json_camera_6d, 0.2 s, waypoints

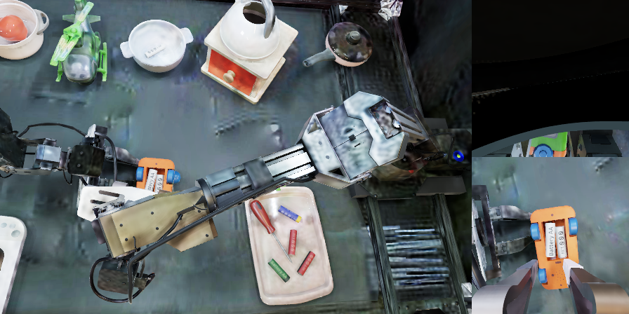R -150 65 594, -13 -5 99, 96 23 14, 29. L -188 34 709, 83 17 53, 7 -98 20, 22. Camera 713, 17 -34 -92
{"right": {"position": [-0.150, 0.065, 0.594], "rotation": [0.237, -0.971, -0.023, 0.963, 0.232, 0.136], "gripper": 0.029}, "left": {"position": [-0.188, 0.034, 0.709], "rotation": [-0.556, 0.128, 0.821, 0.075, -0.976, 0.202], "gripper": 0.022}}

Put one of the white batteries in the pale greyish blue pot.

{"right": {"position": [-0.151, 0.066, 0.608], "rotation": [0.239, -0.971, -0.023, 0.963, 0.234, 0.133], "gripper": 0.030}, "left": {"position": [-0.188, 0.034, 0.709], "rotation": [-0.556, 0.127, 0.821, 0.075, -0.976, 0.202], "gripper": 0.000}}
